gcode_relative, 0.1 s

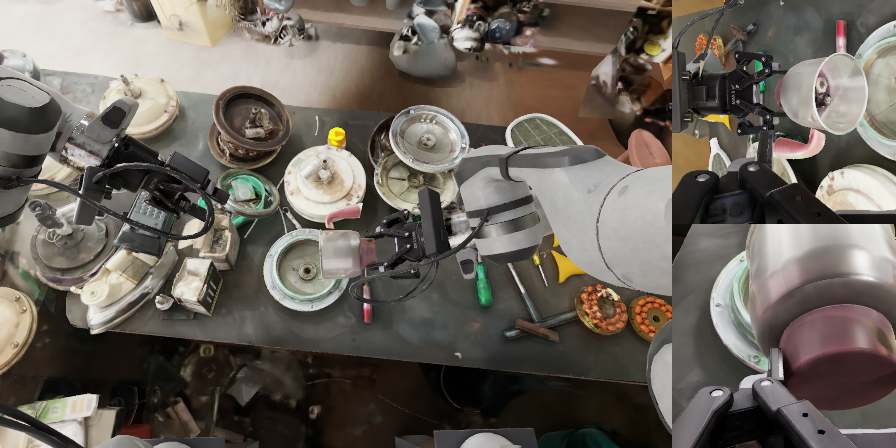R 413 -88 115, -1 84 -54, 100 0 -1, 61. L 429 186 288, -25 -79 -56, 1 57 -82, 74. Camera 131 9 859, 42 -3 -91, -2 -100 3

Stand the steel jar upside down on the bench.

T1 G91 G1 X-0.5 Y2.0 Z2.4 A-1.9 B0.1 C-0.4 S20.9
T2 G91 G1 X-1.0 Y13.2 Z1.7 A0.8 B-0.1 C0.5 S84.5
